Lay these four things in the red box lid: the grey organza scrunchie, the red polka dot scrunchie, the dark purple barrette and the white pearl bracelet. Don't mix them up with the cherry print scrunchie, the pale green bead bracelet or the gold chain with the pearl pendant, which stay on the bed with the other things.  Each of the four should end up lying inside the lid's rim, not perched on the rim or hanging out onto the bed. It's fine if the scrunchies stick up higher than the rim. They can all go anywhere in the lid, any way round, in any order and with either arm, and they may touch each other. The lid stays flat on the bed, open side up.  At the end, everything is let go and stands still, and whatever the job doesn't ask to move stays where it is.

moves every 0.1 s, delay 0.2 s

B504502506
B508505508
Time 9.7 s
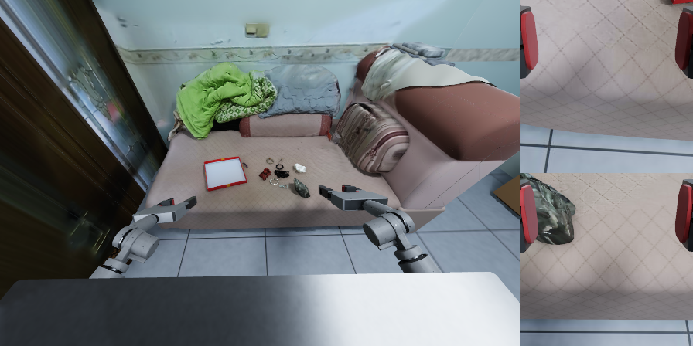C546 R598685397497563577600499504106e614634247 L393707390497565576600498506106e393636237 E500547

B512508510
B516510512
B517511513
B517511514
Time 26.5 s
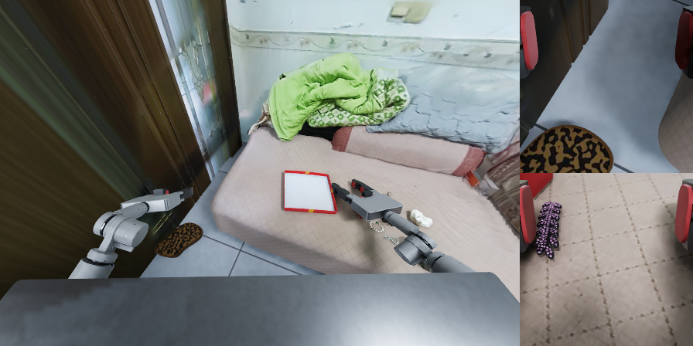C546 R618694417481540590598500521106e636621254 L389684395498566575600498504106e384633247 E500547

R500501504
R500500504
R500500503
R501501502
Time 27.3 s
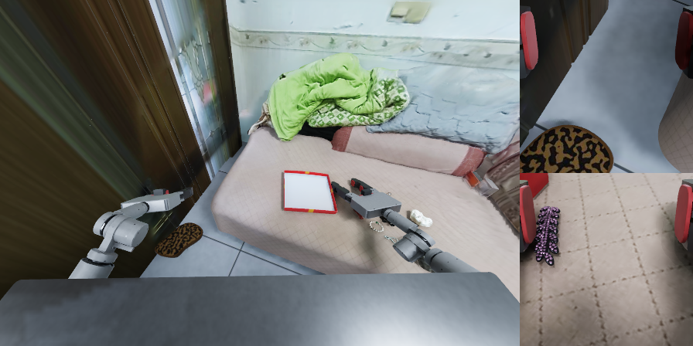C546 R618694419481540590598500521106e635620257 L389684395498566575600498504106e384633247 E500547

R503501502
R505500505
R509500507
R512500509
R514500510
R514501510
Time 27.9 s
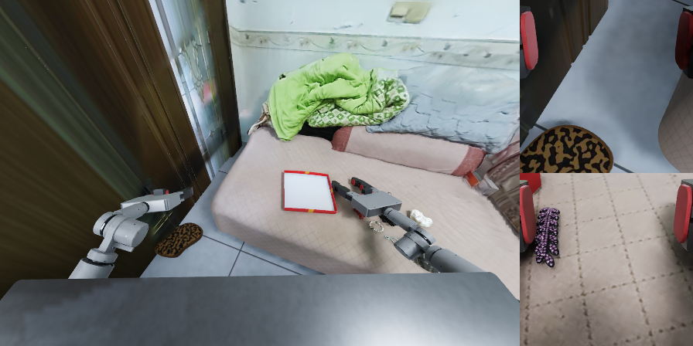C546 R620694421481540590598500521106e636619260 L389684395498566575600498504106e384633247 E500547

R500500500500500500500 B500500500
R500500500500500500500 B500500500
R506505500
R505501502
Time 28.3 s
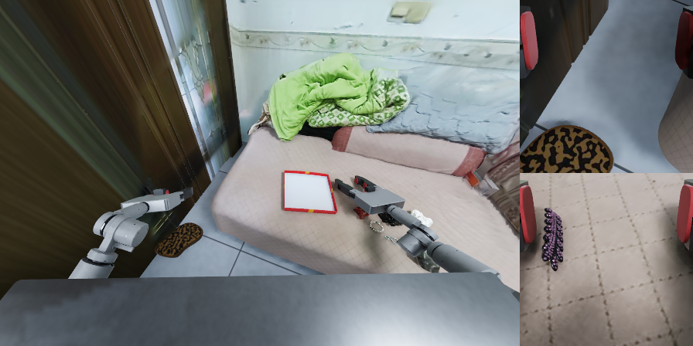C546 R623693423481540590598500521106e637617263 L389683396498566575600498504106e384633247 E500547

hold
hold
hold
hold
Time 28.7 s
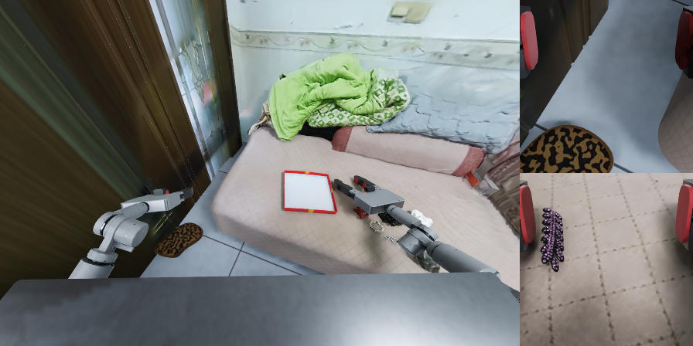C546 R624693424481540590598500521106e637617263 L389683396498566575600498504106e384633247 E500547

R497499497500498500500
R494497495500497500500
R491498491500496500500
R488500487500495500500
R490501489499495500500
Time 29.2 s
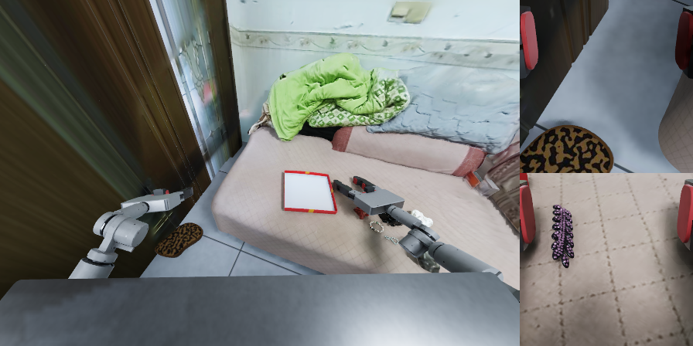C546 R622693422479540589597501523106e638616263 L389683396498566575600498504106e384633247 E500547

R494501494499496500500
R498500497
hold
hold
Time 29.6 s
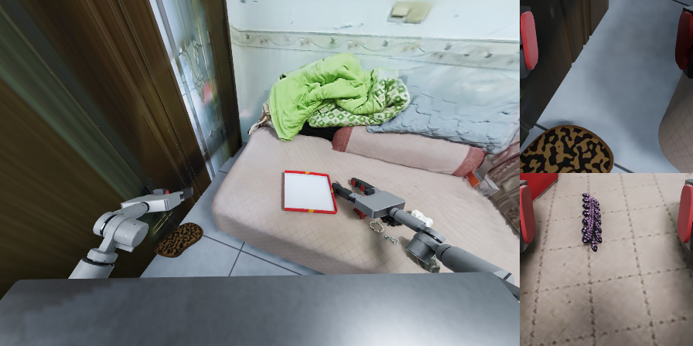C546 R619694418473541587596501529106e642614261 L389683396498566575600498504106e384633247 E500547

hold
R499501502
R499501503
R499500503
R499500503
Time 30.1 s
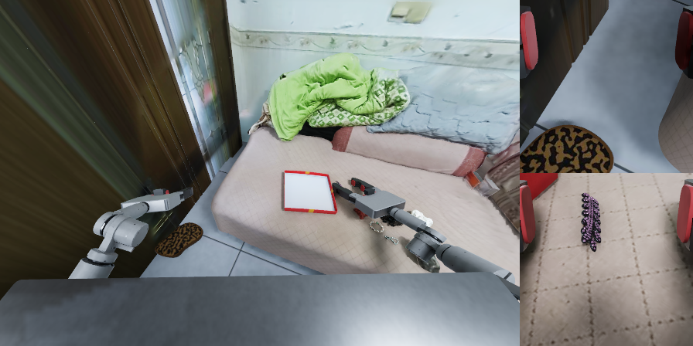C546 R619694418473541587596501529106e642614262 L389683396498566575600498504106e384633247 E500547

R499501502
R499502501
R500502500
R500500500
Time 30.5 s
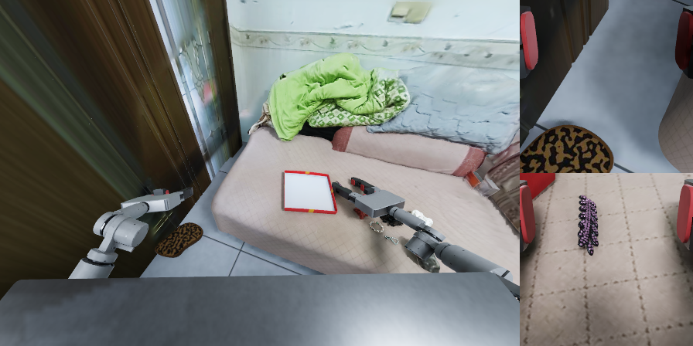C546 R619694419473541587596500530106e641614263 L389683396498566575600498504106e384633247 E500547

R500500500
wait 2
R499500500500500500491
R499500500500500500491
R498501500500500500483
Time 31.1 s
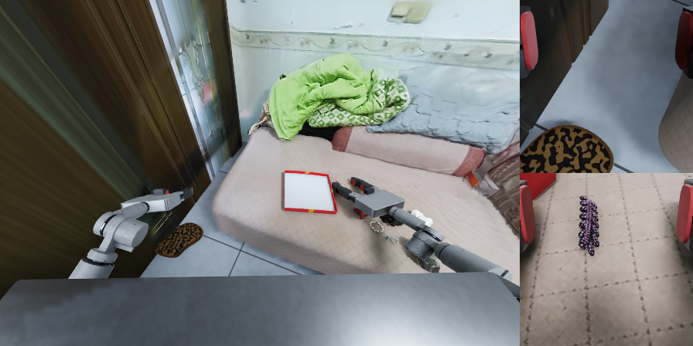C546 R619694419473541587596500530095e641614263 L389683396498566575600498504106e384633247 E500547

R498501501500500500483
R497501501500500500483
R496501500500500500483
R497501500500500500483
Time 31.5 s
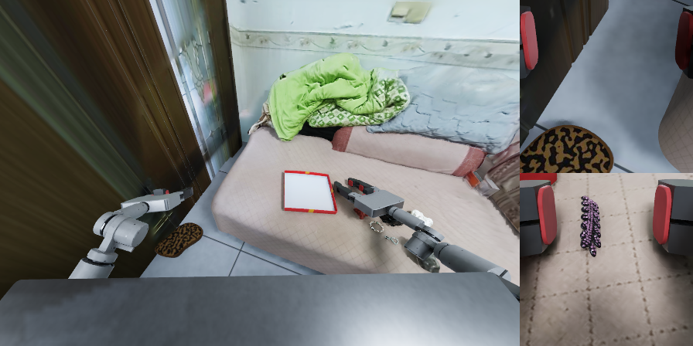C546 R618694419473541587596500530052e641614263 L389683396498566575600498504106e384633247 E500547

R498501500500500500483
R498502500500500499496
R498502500500500499483
R499502500500500500496
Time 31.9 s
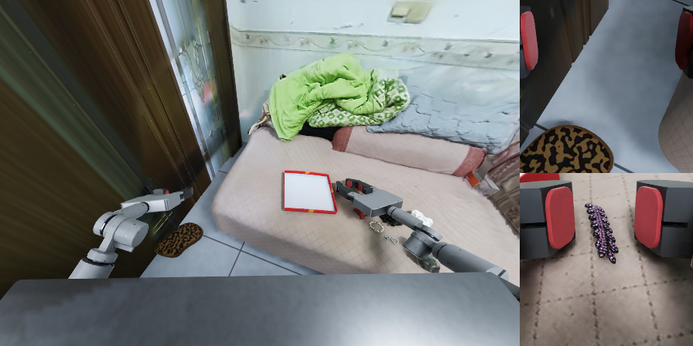C546 R617694420473541587596501529024e640615263 L389683396498566575600498504106e384633247 E500547

R500503500
R500500500
R500500500
R501502499
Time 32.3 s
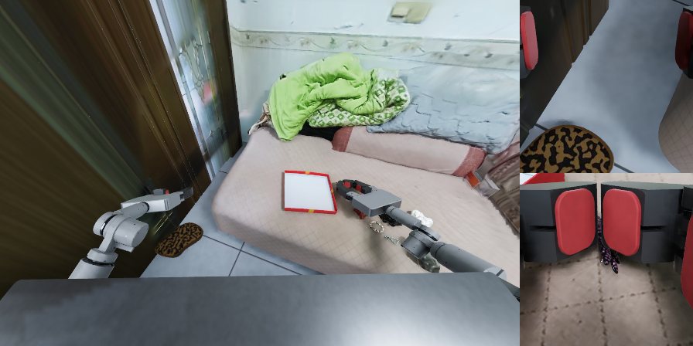C546 R616694420473540587596501529002e640615263 L389683396498566575600498504106e384633247 E500547

hold
hold
hold
R500499500
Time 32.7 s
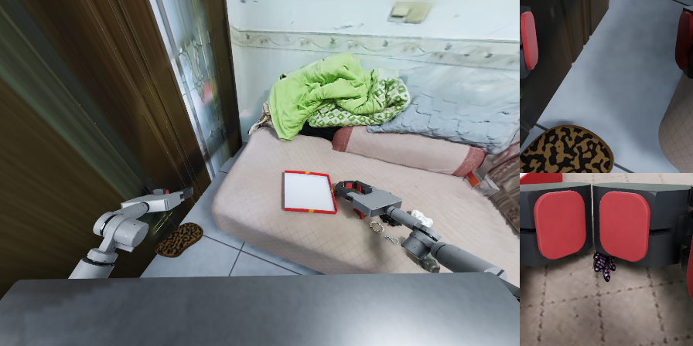C546 R616694420473541587596501529001e640615263 L389683396498566575600498504106e384633247 E500547

R499499500
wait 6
R500493500
R500486501
R501486500
R501488500
R501493500
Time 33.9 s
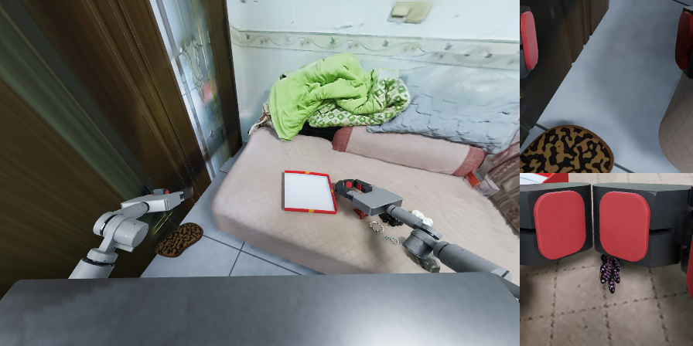C546 R615691420473541587596501530001e642614262 L389683396498566575600498504106e384633247 E500547

hold
hold
hold
hold
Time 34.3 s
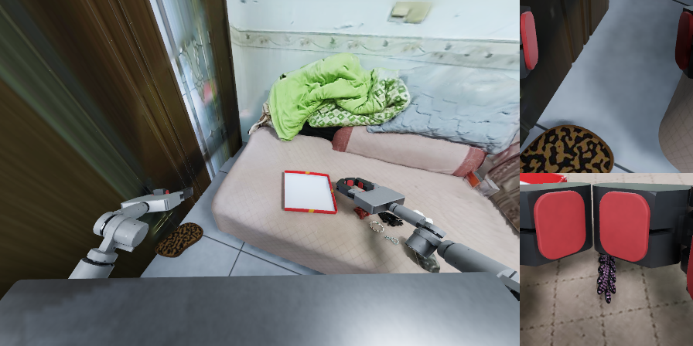C546 R616688420473541587596501529001e644613261 L389683396498566575600498504106e384633247 E500547

R500501498501500500540
R501501496502500501540
R502500493502501502540
R503499492502501502540
R504502488502500501540
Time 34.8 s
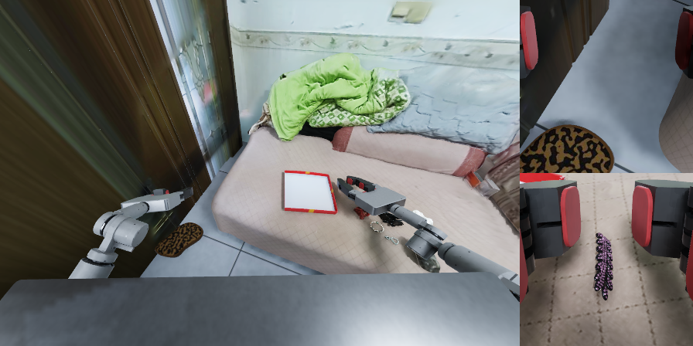C546 R617688419473539588596501529041e643614259 L389683396498566575600498504106e384633247 E500547

R504502487503500501533
R503507491502501501537
R501510495502501502509
R500510498
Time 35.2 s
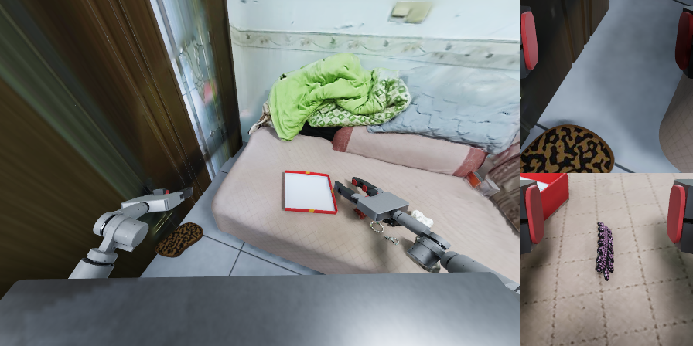C546 R618689414473536589596501529103e642616255 L389683396498566575600498504106e384633247 E500547

R499508500
R500505500
R500503500
hold
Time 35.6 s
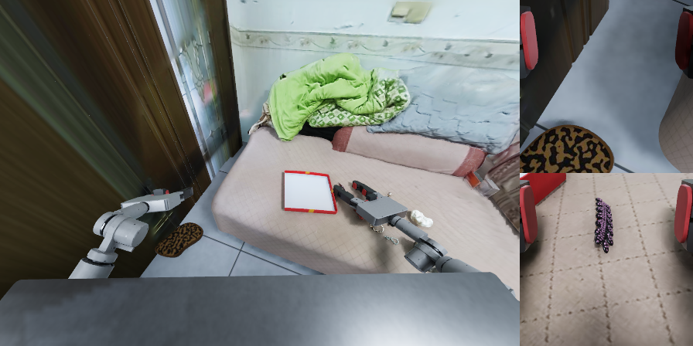C546 R619693413473535590596503528106e639618255 L389683396498566575600498504106e384633247 E500547

hold
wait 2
R499501501
R499502503
R499501503
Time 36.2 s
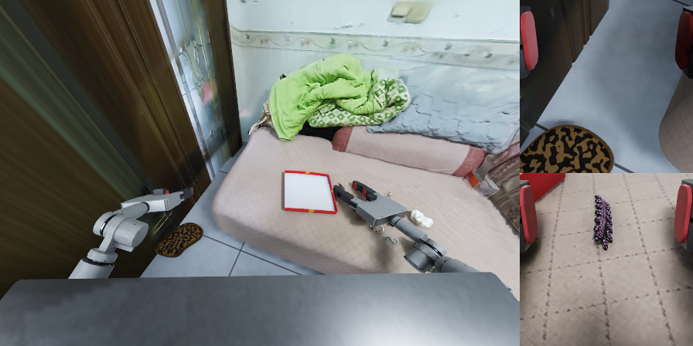C546 R619694413473534590596502528106e639618256 L389683396498566575600498504106e384633247 E500547

R500500500
R500500500
hold
hold
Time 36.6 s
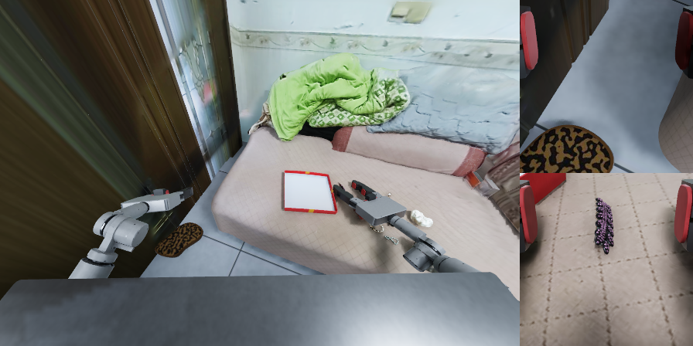C546 R618694414473534590596502528106e638619257 L389683396498566575600498504106e384633247 E500547

hold
R500501500
R500502500
hold
R500502500
R500502500
R500502500
R500502500
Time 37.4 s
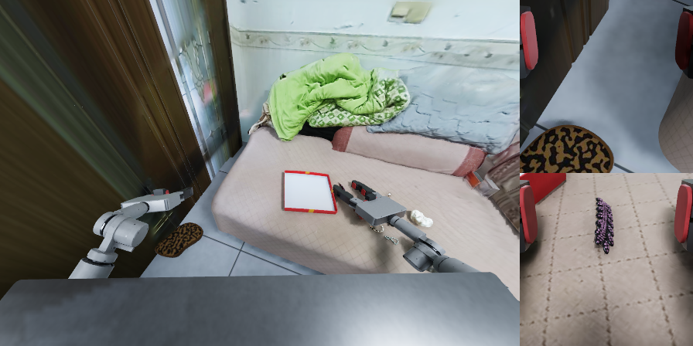C546 R618694414473534590596502528106e638619257 L389683396498566575600498504106e384633247 E500547

R500502500
R500500500
hold
hold
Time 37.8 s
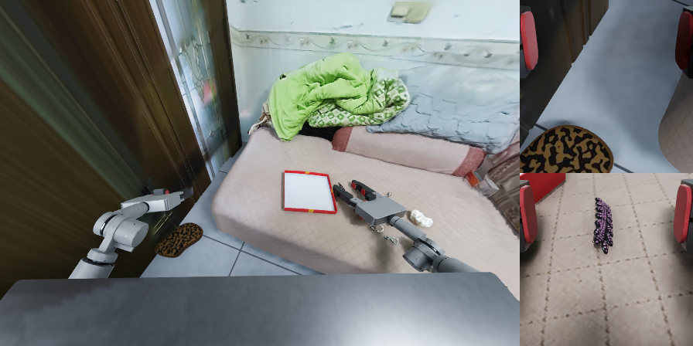C546 R618694414473534590596502528106e638619257 L389683396498566575600498504106e384633247 E500547

hold
hold
R500501501500500500491
R499501502500500500491
R498501502500500500483
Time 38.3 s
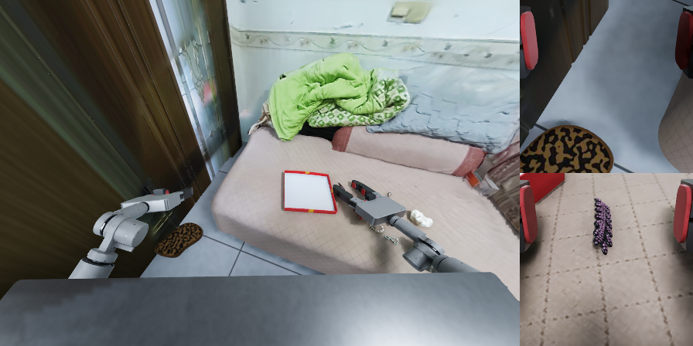C546 R618694414473534590596502528096e638619257 L389683396498566575600498504106e384633247 E500547

R499501502500500500483
R499502501500500500483
R499502501500500500483
R499502501500500500486
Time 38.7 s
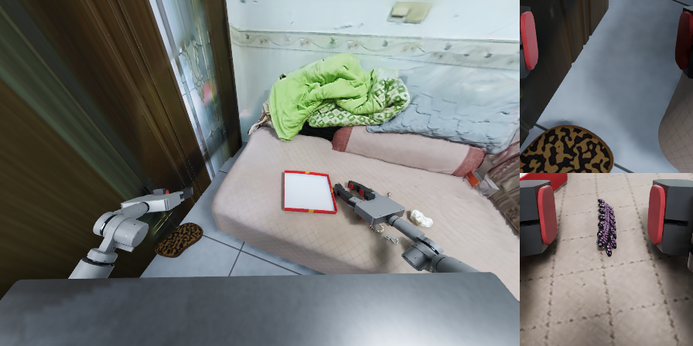C546 R618694415472534590596503528051e637619258 L389683396498566575600498504106e384633247 E500547

R500500500
R500500500500500500540
R502500499500500500540
R501501500500500500525
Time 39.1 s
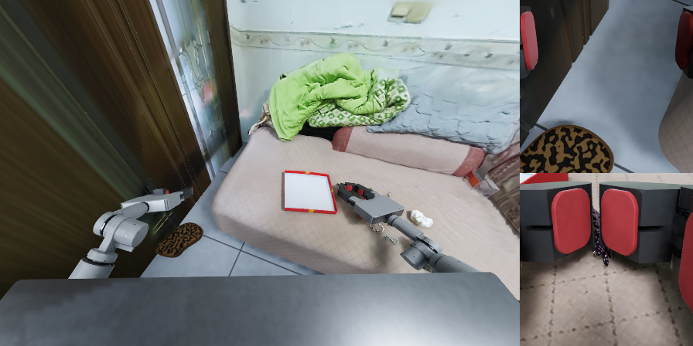C546 R617694415472533590596503528018e637619259 L389683396498566575600498504106e384633247 E500547

R500501500500500500508
hold
R500500500500500499511
hold
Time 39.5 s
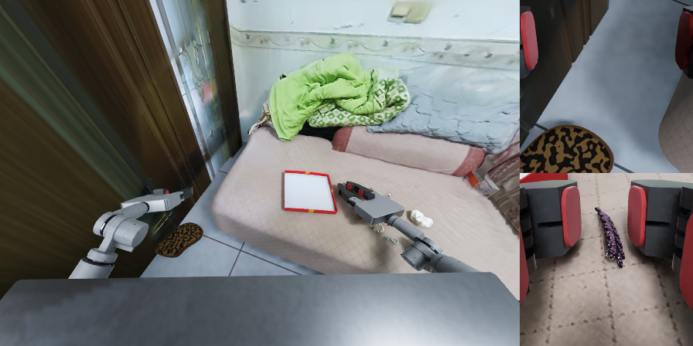C546 R617694415472534590596503528054e637619258 L389683396498566575600498504106e384633247 E500547

R500501500500500500506
hold
hold
R500500500500500500509
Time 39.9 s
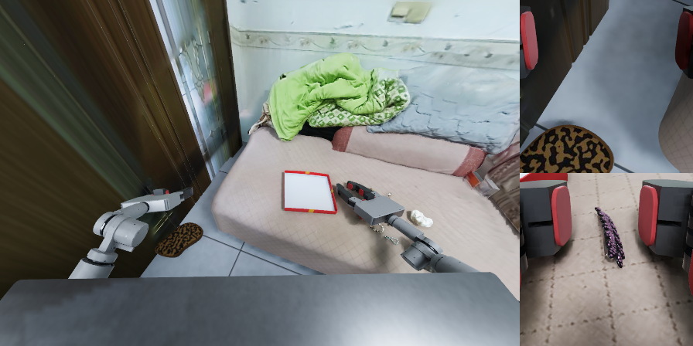C546 R617694415473534590596503528052e637619258 L389683396498566575600498504106e384633247 E500547

hold
hold
R500500500500500500511
hold
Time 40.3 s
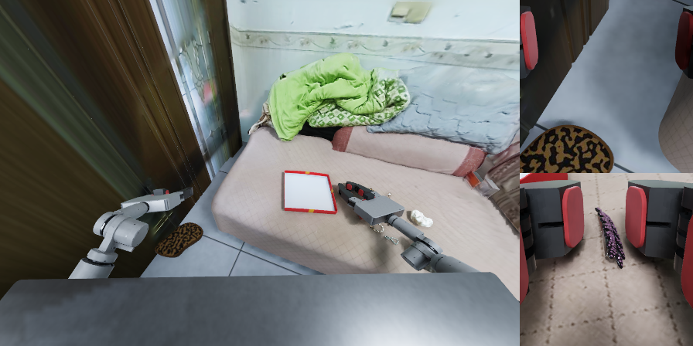C546 R617694415473534590596503528049e637619258 L389683396498566575600498504106e384633247 E500547

hold
R500501500500500500511
hold
hold
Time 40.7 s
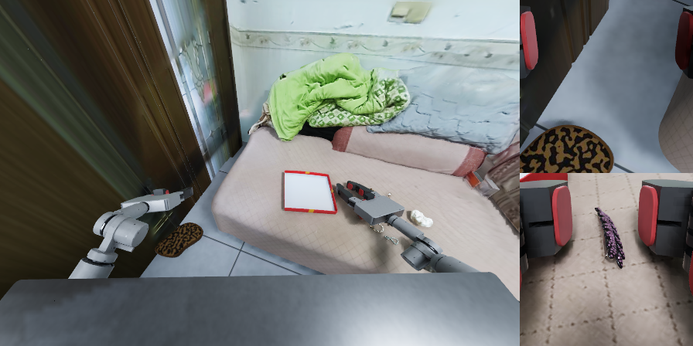C546 R617694415473534590596503528059e637619258 L389683396498566575600498504106e384633247 E500547

R500501500500500500511
hold
hold
R500500500500500500511
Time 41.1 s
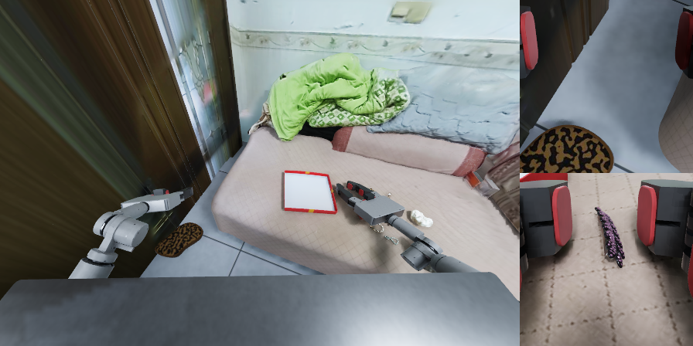C546 R617694415473534590596503528049e637619258 L389683396498566575600498504106e384633247 E500547

hold
hold
R500500500500500500513
hold
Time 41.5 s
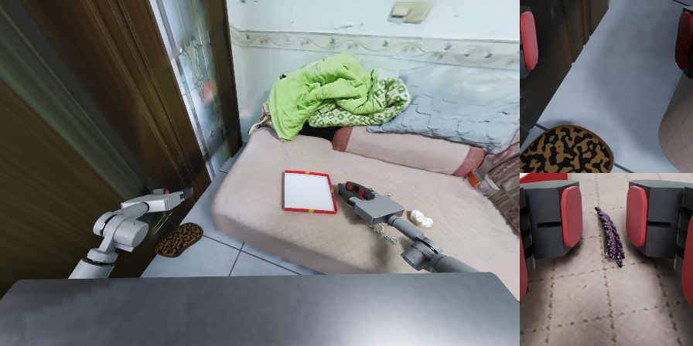C546 R617694415472534590596503528051e637619258 L389683396498566575600498504106e384633247 E500547

hold
R501501500500500500516
hold
R499500500500500500505
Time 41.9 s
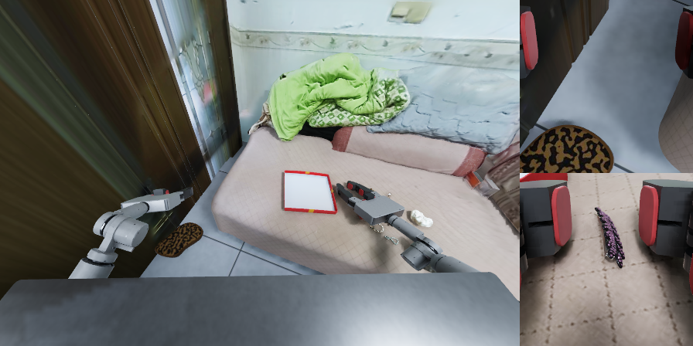C546 R617694415472534590596503528056e637619258 L389683396498566575600498504106e384633247 E500547

R500501500500500500505
hold
R501500500500500500509
hold
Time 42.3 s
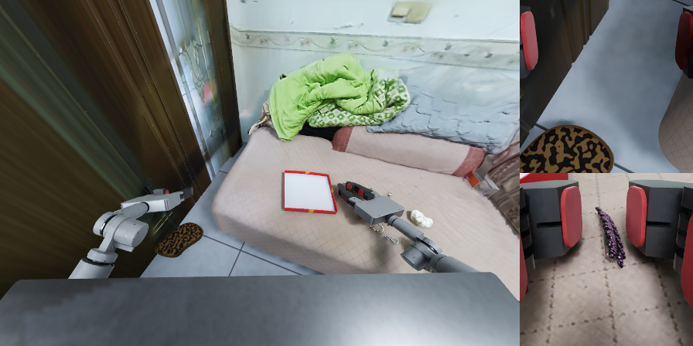C546 R617694415472534590596503528050e637619258 L389683396498566575600498504106e384633247 E500547

hold
R500500500500500500508
hold
R500501500500500500508
